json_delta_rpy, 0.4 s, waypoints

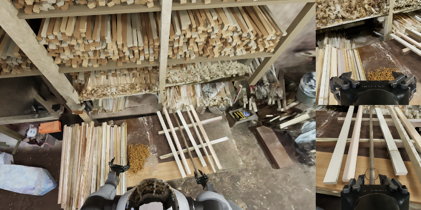R 248 -335 50, 73 23 -65, 30 -95 0, 37. L 301 232 241, 80 -11 -59, -16 -99 -4, 102. Camera 29 -9 1527, 49 -1 -87, 1 -100 1

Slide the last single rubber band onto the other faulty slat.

{"right": {"position": {"x": 18.7, "y": 5.6, "z": 0.1}, "rotation": {"roll": 0.2, "pitch": -0.2, "yaw": -0.2}, "grip": 0.31}}
